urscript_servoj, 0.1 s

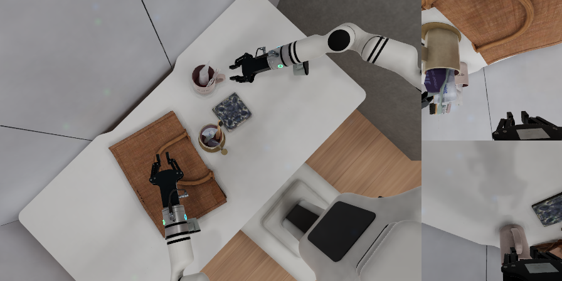R joints 36 91 -115 -52 100 38 119, 504 -170 107, 51 52 -68, -72 69 -1, 31. L joints -25 -72 158 87 92 -31 27, 463 173 216, 81 -51 -30, 56 83 9, 20. Camera 369 82 916, 5 -5 -100, -73 -69 0
servoj([0.6288, 1.5901, -2.0109, -0.9005, 1.7377, 0.6548, 2.0736]) # right
rq_move(128) # right
servoj([-0.4420, -1.2562, 2.7489, 1.5203, 1.6090, -0.5430, 0.4707]) # left
rq_move(172) # left

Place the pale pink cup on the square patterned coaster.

servoj([0.6297, 1.5939, -2.0095, -0.8990, 1.7397, 0.6562, 2.0759]) # right
rq_move(126) # right
rq_move(168) # left
